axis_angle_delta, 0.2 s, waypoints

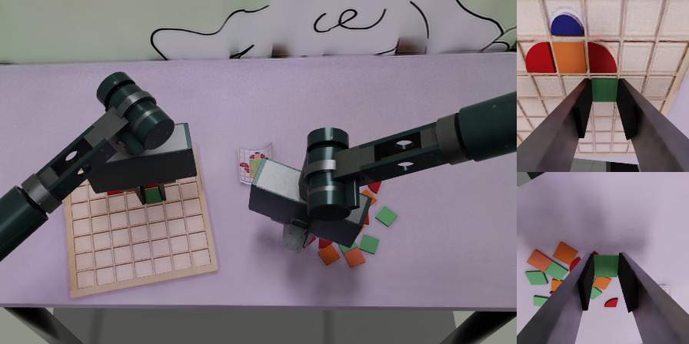R 424 -44 45, 3 6 -100, 40 92 7, 24. L 510 179 21, 0 -1 -100, 15 -99 1, 24. Camera 61 30 953, 46 -2 -89, -4 -100 0

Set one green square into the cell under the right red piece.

right position: -5.2 4.6 -2.0; rotation: 0.04 -0.10 0.99 30.6; gripper: 1.8
left position: -0.1 -0.1 0.1; rotation: 0.81 0.43 -0.40 0.2; gripper: 1.6
